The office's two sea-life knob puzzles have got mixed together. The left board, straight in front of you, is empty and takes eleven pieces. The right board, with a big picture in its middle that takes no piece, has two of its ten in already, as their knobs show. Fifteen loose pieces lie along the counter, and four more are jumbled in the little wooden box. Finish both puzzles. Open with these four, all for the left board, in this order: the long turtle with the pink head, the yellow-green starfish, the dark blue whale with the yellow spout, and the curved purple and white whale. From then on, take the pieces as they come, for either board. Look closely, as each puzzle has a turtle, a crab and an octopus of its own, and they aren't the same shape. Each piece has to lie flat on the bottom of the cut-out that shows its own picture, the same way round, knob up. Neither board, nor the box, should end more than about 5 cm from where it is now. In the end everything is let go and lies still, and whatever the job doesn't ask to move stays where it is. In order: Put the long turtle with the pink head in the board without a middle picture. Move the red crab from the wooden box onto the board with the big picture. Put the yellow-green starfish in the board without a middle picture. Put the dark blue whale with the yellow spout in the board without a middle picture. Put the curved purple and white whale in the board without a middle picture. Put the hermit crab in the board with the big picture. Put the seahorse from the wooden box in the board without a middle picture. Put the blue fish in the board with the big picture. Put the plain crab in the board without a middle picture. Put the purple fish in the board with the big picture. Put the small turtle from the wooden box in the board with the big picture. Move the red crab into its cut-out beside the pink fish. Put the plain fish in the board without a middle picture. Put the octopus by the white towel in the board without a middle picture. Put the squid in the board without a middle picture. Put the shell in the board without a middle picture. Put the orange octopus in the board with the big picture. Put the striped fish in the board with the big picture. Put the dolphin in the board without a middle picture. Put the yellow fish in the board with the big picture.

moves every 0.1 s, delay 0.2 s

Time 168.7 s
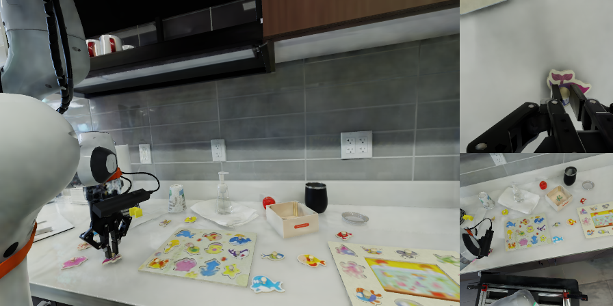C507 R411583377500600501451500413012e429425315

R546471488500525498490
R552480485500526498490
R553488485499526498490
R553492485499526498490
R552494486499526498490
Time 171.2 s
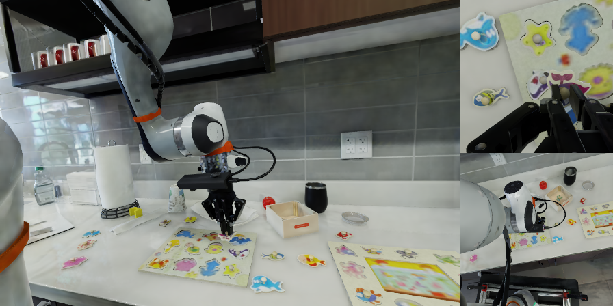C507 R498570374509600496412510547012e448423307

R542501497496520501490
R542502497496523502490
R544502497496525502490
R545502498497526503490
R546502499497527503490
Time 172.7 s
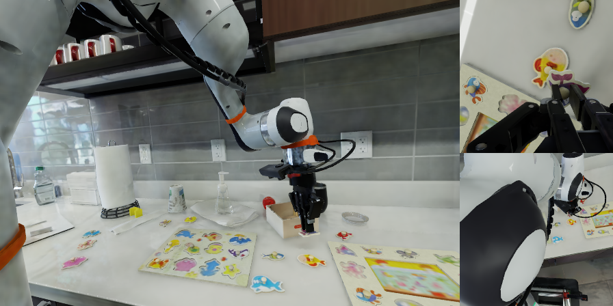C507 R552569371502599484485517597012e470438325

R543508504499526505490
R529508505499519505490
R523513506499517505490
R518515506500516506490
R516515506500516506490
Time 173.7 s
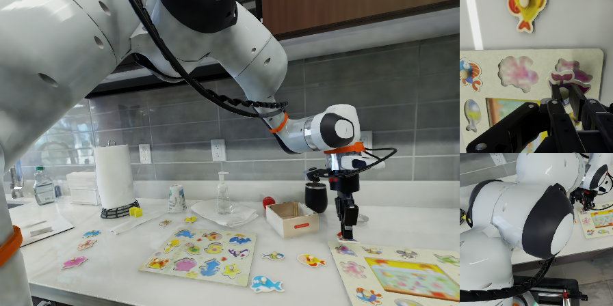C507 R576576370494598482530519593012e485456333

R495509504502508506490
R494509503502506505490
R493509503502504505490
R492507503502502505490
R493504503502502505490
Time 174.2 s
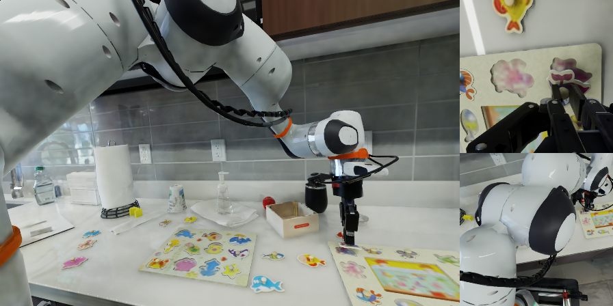C507 R578580370492598482538520590012e487460334

R493502504502502505490
R493501504503502505490
R492500503503502505490
R492500502503501505490
R493499502502501504490
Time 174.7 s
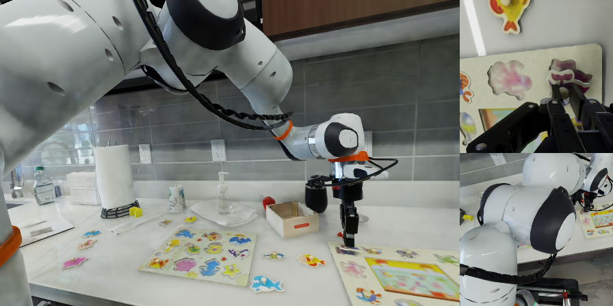C507 R578581371492598482538520590012e488461335

R495499502501500503490
R496500502501499502490
R498500502
hold
hold
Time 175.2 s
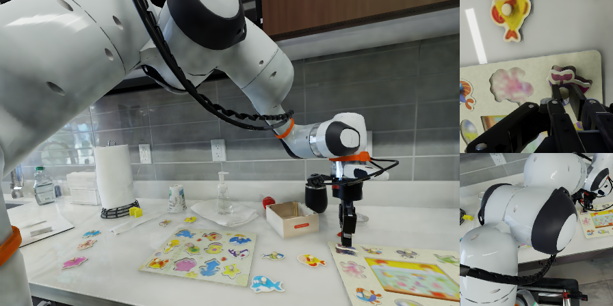C507 R576581371488598483540520590012e488461334

hold
hold
R500503500500501500490
R500505500500502500490
R500506500
R501506500
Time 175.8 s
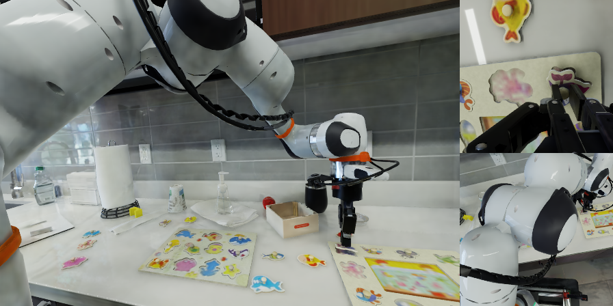C507 R576581371487598484539520590012e488462334

R502505501
R503503502
R503503503
R503502504
R503502504
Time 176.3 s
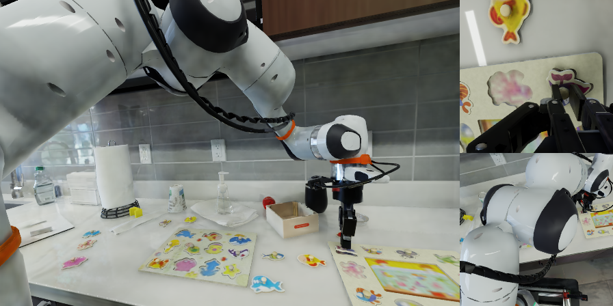C507 R576583371487598484539520590012e489463334

R503501503
R502501502500502500514
R501501502500502500505
R501501501500501500505
hold
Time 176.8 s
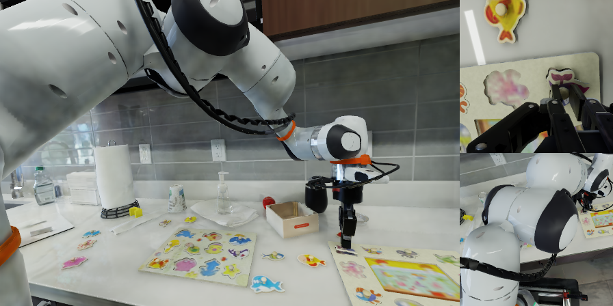C507 R576583372487598484539520590016e489463335

hold
hold
hold
hold
hold
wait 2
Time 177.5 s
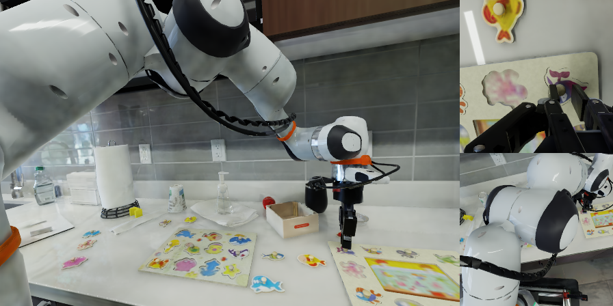C507 R577584372487598484540520590017e489464335

R500499500499501499512
R500498500500500500512
R500498500500500500510
hold
hold
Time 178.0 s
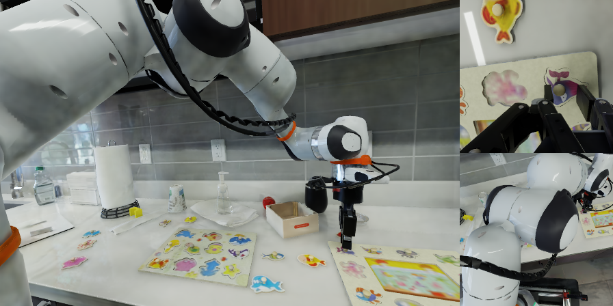C507 R577583373487598485541520589029e489464335

hold
R500497499
R500495499
R500489499
R500483499
R498471501500494499500
R496461503501489498500
R490457510502482498500
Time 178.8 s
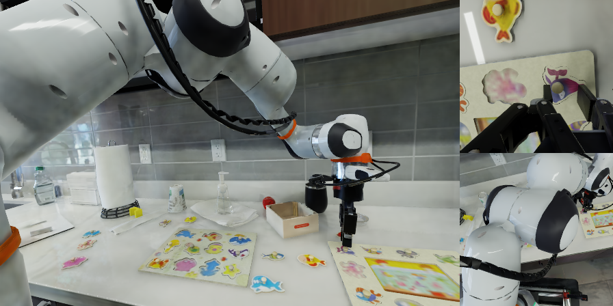C507 R577582373487598485540519589029e489463334

R484458516502476498500
R477465521502473498500
R473473524502472499500
R471479526503471499500
R473484527503471498500
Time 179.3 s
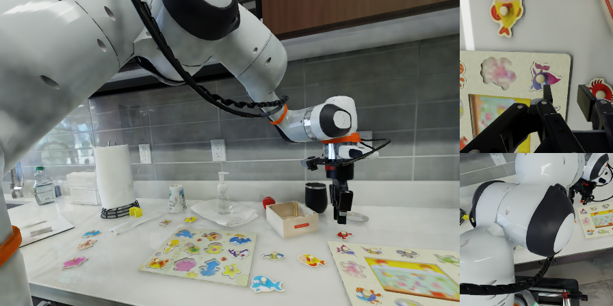C507 R577569380492599486524516596029e486458333

R475486528504471498500
R476488529504471497500
R477489529504471497500
R477489530504471497500
R478489530505471497500
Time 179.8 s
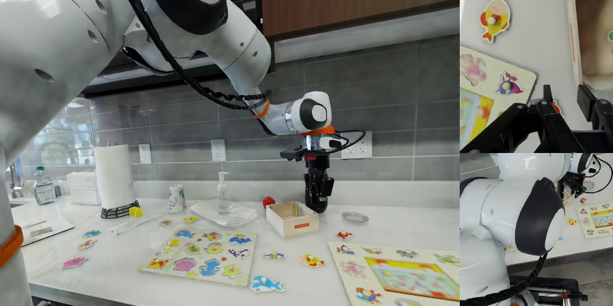C507 R567563395496599489489511599029e480453334

R478489530505471498500
R479489530505471498500
R481490527504473498500
R487492520503478497500
R490492517503481497500
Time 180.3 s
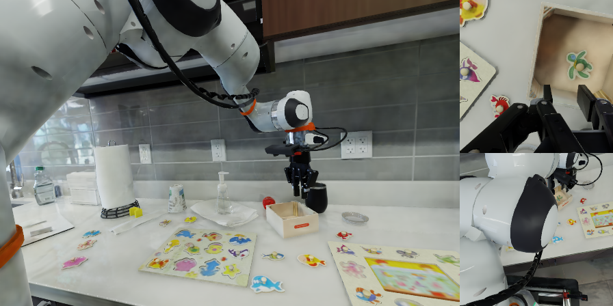C507 R559560407498600493460505592029e478451335

R493493515503483497500
R495493514503484498500
R496494513502486497500
R497494511502488497500
R499496507501490497500
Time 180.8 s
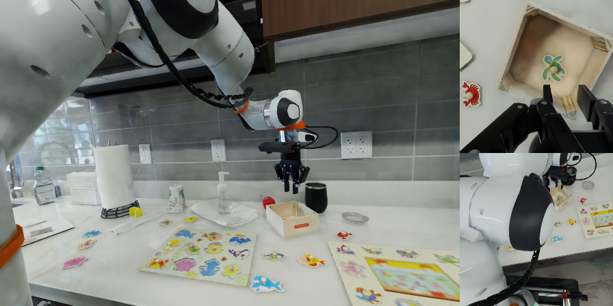C507 R553557416498600497440501580029e476451336

R500497506501490498500
R500497506501489498500
R499497507502488498500
R499497508502488498500
R500498505501490498500
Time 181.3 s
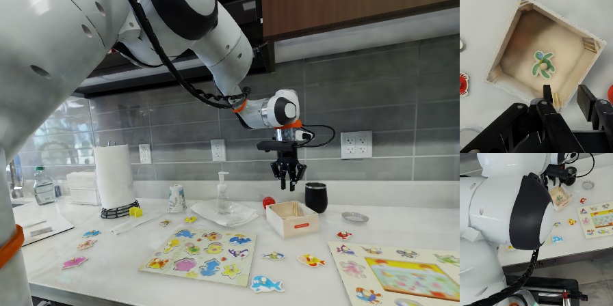C507 R551556419498600498433500574029e476451336

R502499503501493498500
R504500500501495498500
R504500499500496498500
R504500499500496498500
R503500500500496498500
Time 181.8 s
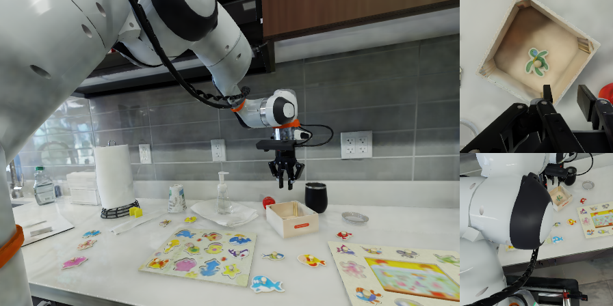C507 R550556421498600499429499570029e476451336

R503500500501497498500
R503500501
R502500500
hold
hold
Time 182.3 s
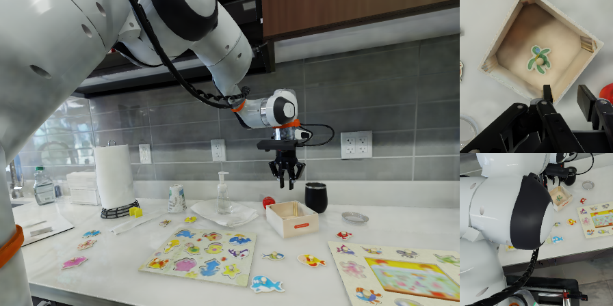C507 R551555421499600499426500568029e476451336

R498501499
R498501498
R498500498
R499500498
R499499499
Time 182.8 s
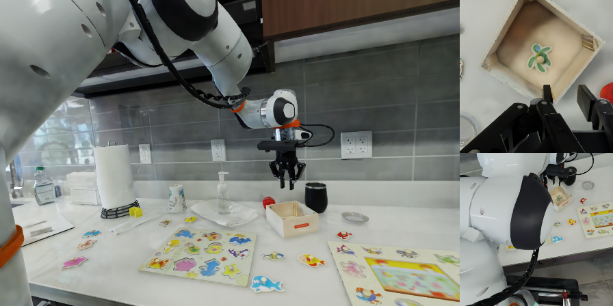C507 R552556421500600500426500567029e476451336

R499498499
R499498499
R499498499
hold
hold
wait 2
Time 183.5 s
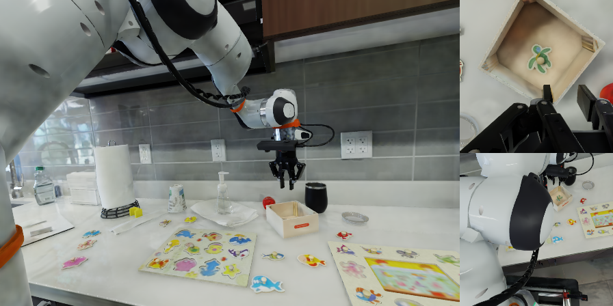C507 R551556421500600500426500567029e476450336

hold
R502507498502500499493
R503513495505500498493
R504521491509500497494
R503525488512500496500
R502526486512500497500
R500525484512499498500
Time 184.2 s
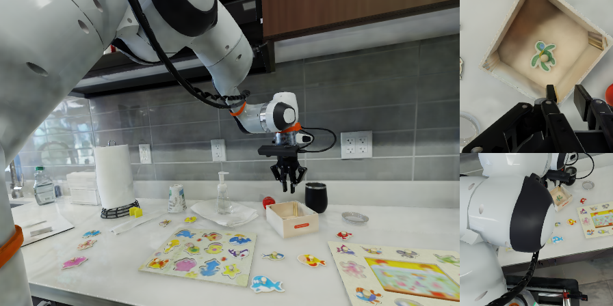C507 R553560420503600505426499567022e476450335

R498524489508499499500
R497523493505500500500
R497523499
R498524503
R500519505
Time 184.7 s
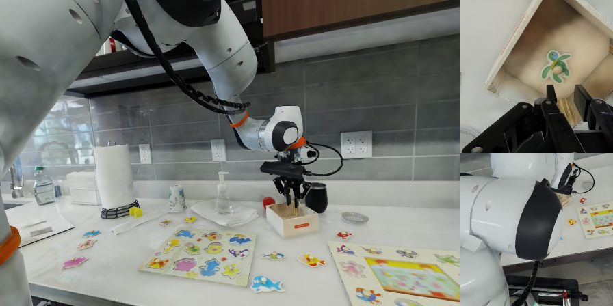C507 R554570415507599515426495567022e478448331

R502521506
R504521506
R504521506
R505518506
R505516506
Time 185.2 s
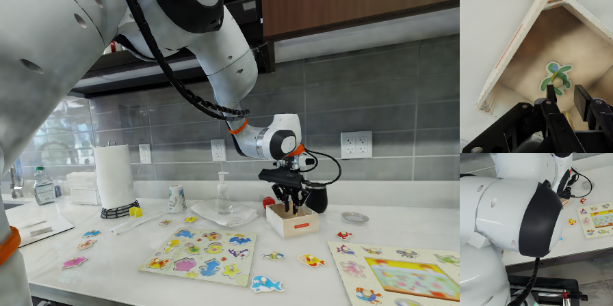C507 R553575414507599516426495567022e479450332

R505515507
R505512507
R505512508
R506513508
R506513508
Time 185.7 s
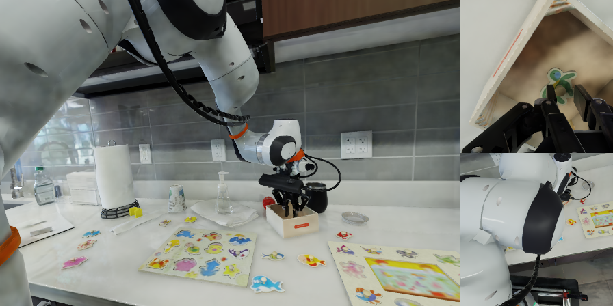C507 R552580414507599516426495567022e480452334

R507513508
R507511509
R507509509
R507507509
R507506509
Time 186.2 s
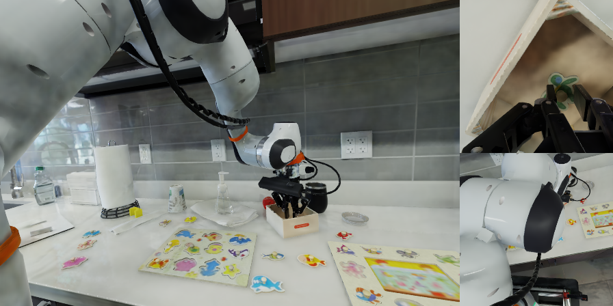C507 R552582414507599516426495567022e480453334

R507506509
R507506509
R507505508
R506505506
R503503503
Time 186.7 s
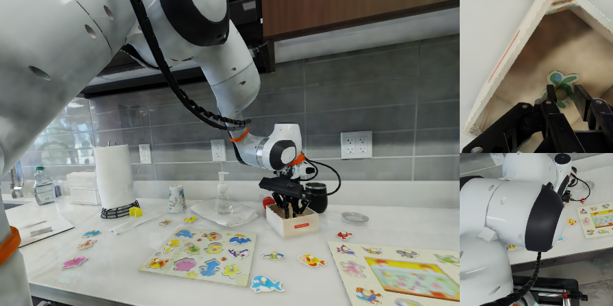C507 R553583415507598517426494567022e481454335

hold
hold
R499498499
R498498498
R498498498
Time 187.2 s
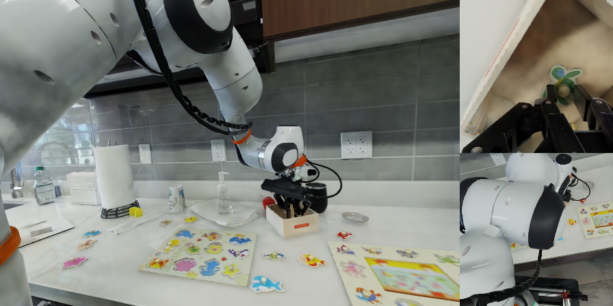C507 R554584416507598517426493567022e482456336

R498498498
R498498498
R498498498
R498498498
R498498498
R498498498
R499498498
R499498499
R499498499
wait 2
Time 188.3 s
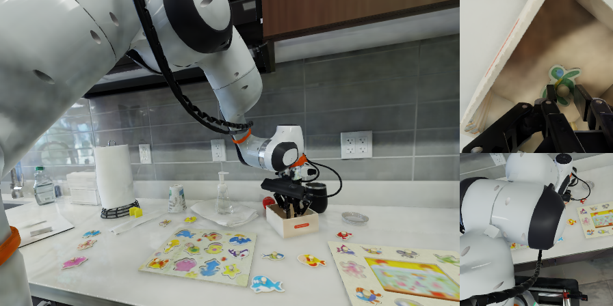C507 R554584416506598517426493567022e482456336

hold
R499501498
R499501498
R498502498500500500495
R498503498500500500495
R499502499500500500493
hold
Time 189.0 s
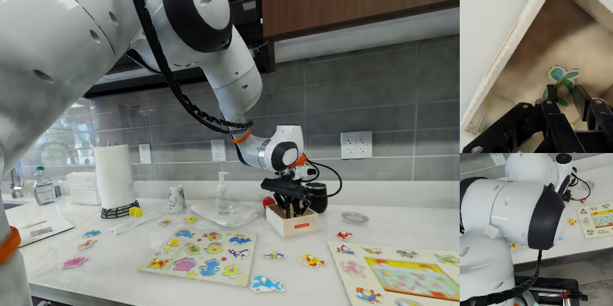C507 R554584416506598517426493567019e482455335

hold
hold
hold
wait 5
R500500500501500499486
R500501500501500499486
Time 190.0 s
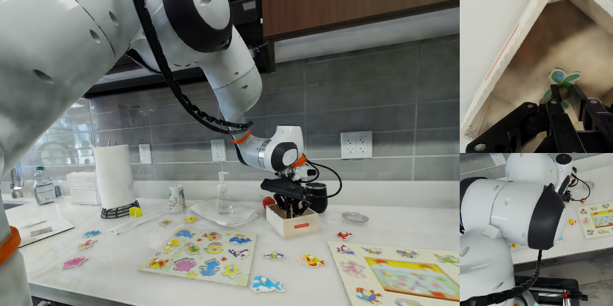C507 R554584416506598517426493567014e482455335

R500501500501500499487
R500501500500500499487
R501497500500500500487
R501493499
R501485497
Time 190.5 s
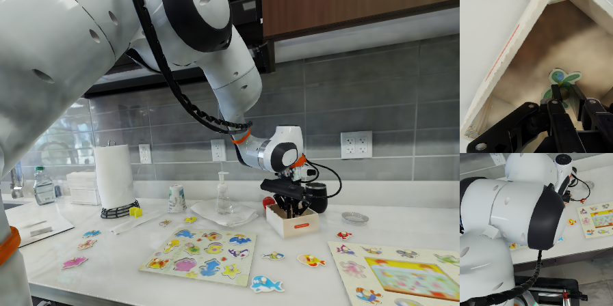C507 R554584416506598517426493567012e482455335

R502478495
R501473493
R500471492
R498471491
R498471490
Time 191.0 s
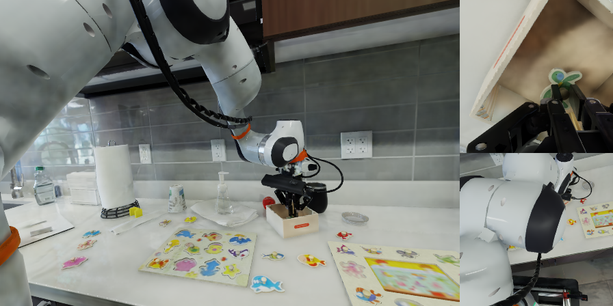C507 R555580415508598518426493567012e481453334

R498472490
R498472489
R502468487499503502490
R507464485499506502490
R517469479499510503490
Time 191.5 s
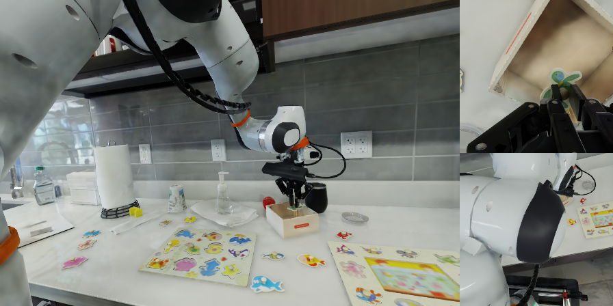C507 R556568413508598519426493567012e478447330

R525475475499513504490
R531484472500515504490
R534491472500516504490
R536495474500517504490
R537497476500517504490
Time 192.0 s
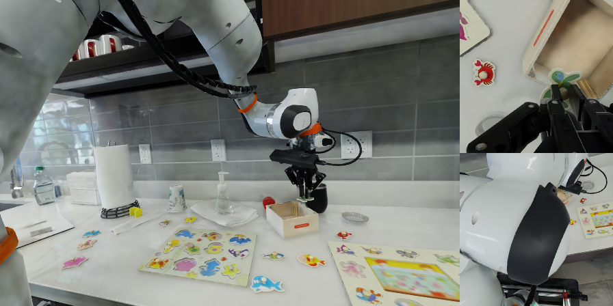C507 R564559405508598520434491575012e477443325

R539498478500517504490
R540500479501517504490
R542503480501517504490
R543505480501517503490
R543505481501517503490
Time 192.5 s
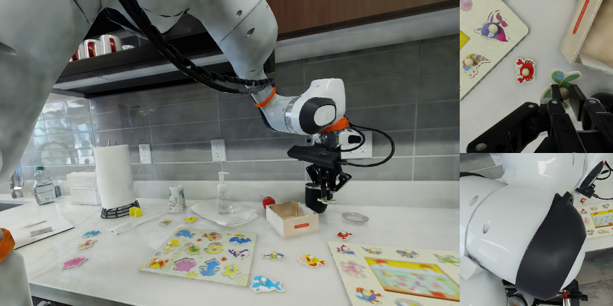C507 R575556394509598520448488585012e480443322

R543505481501516503490
R543505481501516504490
R544504481501516504490
R545504481501517503490
R545505481501517503490
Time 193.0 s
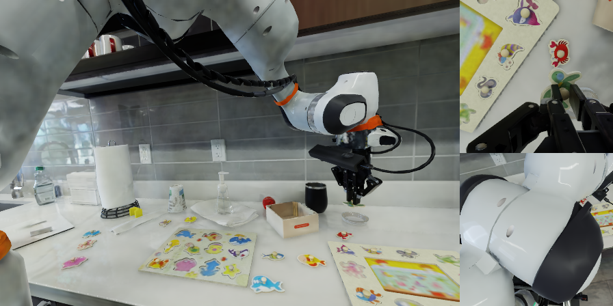C507 R590556383512597521467484593012e486446320

R544505481501517503490
R544505481501516503490
R544505481502516503490
R544506481502516503490
R544508481502516503490
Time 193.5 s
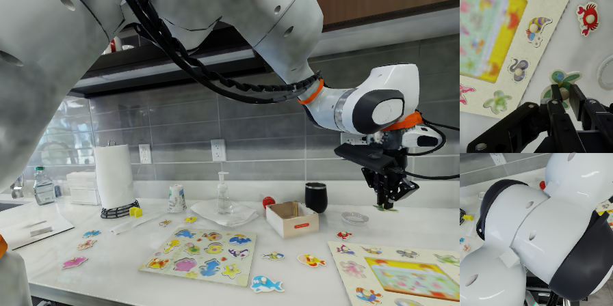C507 R603556373515597522484481597012e491451318

R544510481501516503490
R543516482501516502490
R542521483501516502490
R537530487502516502490
R533537490502516502490
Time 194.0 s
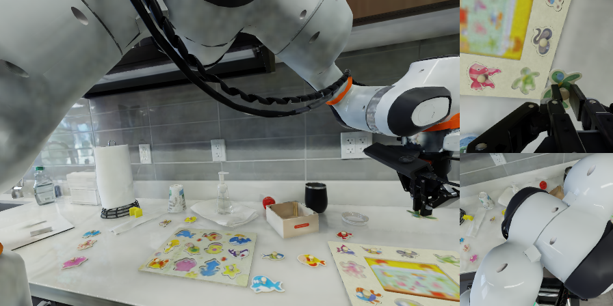C507 R619558362518596522505477597012e498459316

R524531496501512502490
R520531501501511501490
R516529504501510500490
R515528505501510499490
R513524504500508499490
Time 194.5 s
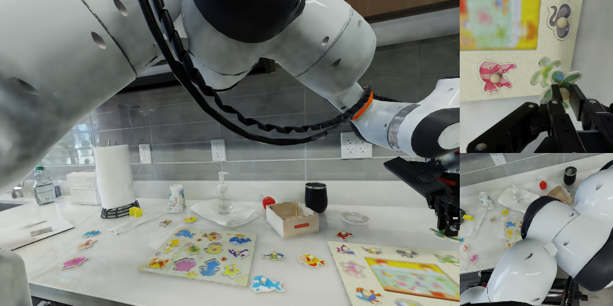C507 R626568356519596522520474595012e504468315

R511521504500508499490
R510519505500507499490
R509517505500507499490
R508516506499506499490
R507515506499506500490
